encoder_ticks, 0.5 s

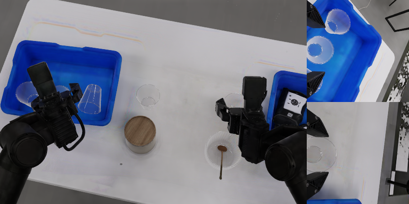R joints -37 -29 44 -90 -73 48 -42, 576 -114 98, 63 12 -77, 19 -98 0, 69. L joints -5 28 -2 -110 80 42 75, 486 375 122, 51 39 -77, 61 -80 0, 83. Camera 149 24 1138, 34 8 -94, 22 -98 0
1626,1720,2545,1023,1214,2596,1573,69,1990,2372,2029,797,2961,2529,2899,83

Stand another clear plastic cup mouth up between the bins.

1634,1731,2565,1058,1251,2562,1609,62,1984,2367,2009,843,2919,2508,2850,84
